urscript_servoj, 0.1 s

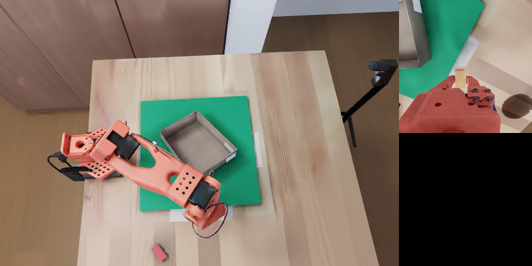R joints 35 26 -27 90 -23, 199 -148 83, 0 -1 -100, 47 -88 1, 14. Camera 184 -202 664, 2 35 -94, 100 -5 0
servoj([0.6094, 0.4503, -0.4709, 1.5635, -0.4093])
rq_move(223)

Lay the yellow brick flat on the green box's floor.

servoj([0.5191, 0.3546, -0.3686, 1.5697, -0.5869])
rq_move(255)
